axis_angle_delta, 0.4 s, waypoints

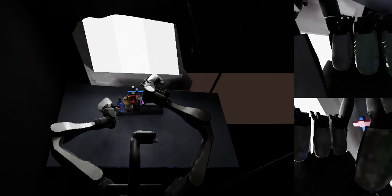R 545 -102 223, 1 -26 -96, -100 -4 0, 25, tips 29 99 70, 32 49 74, 19 75 5, 35 73 -7, 50 72 -24. L 509 191 83, 64 -58 -50, 64 76 -6, 22, tips 38 -102 66, 38 -54 68, 19 -76 8, 34 -73 -5, 46 -74 -24. Camera -130 -3 1137, 57 -1 -82, 0 -100 2

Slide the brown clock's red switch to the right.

right position: 0.3 -0.7 -2.3; rotation: 0.98 -0.19 0.07 0.4; gripper: 3.1; thumb: 0.0 -0.1 0.0; index: 0.0 0.0 0.0; ring: 0.0 0.0 0.0
left position: 1.6 -1.4 -1.2; rotation: 0.45 -0.87 0.20 0.3; gripper: 2.8; thumb: 0.0 0.0 0.0; index: 0.0 0.0 0.0; middle: 0.0 0.0 0.0
